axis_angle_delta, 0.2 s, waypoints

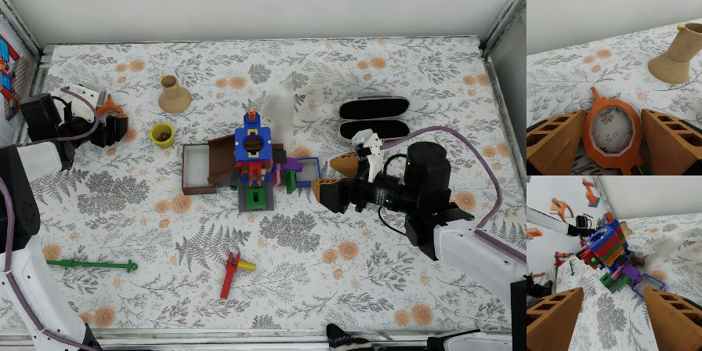R 328 -118 140, 44 84 -32, 72 -54 -44, 75. L 550 362 20, 78 -34 -53, -40 -92 -1, 68. Camera 5 -2 845, 42 0 -91, -1 -100 -1

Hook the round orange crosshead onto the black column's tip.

right position: 0.0 0.0 0.0; gripper: 7.5
left position: -0.3 0.0 3.6; rotation: -0.16 0.99 0.00 0.7; gripper: 5.6
